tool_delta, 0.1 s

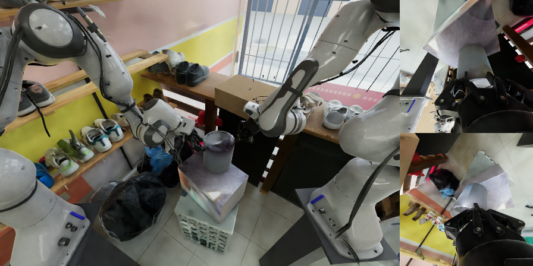R 178 622 606, -42 89 15, 19 25 -95, 0. L -3 636 583, 56 82 13, -22 -1 98, 61. Camera 624, -2 69 73, 100 2 0

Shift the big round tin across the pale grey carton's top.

R499496501501499500501 L499502500500499500501
